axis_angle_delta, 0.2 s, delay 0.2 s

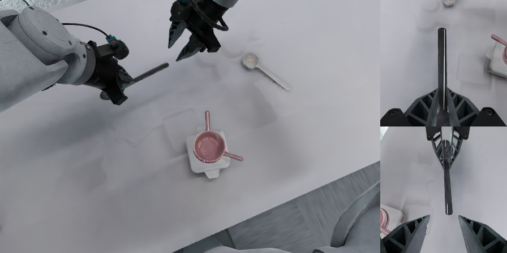R 450 -113 245, -5 59 -80, 100 8 0, 34. L 443 4 202, 6 -44 -90, -99 -14 1, 9. Camera 127 -11 821, 26 -11 -96, -39 -92 0

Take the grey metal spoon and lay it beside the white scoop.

right position: 0.0 0.0 0.0; rotation: 0.41 -0.90 -0.11 0.1; gripper: 3.4
left position: -0.1 -1.4 0.9; rotation: -0.16 -0.11 -0.98 2.1; gripper: 0.0
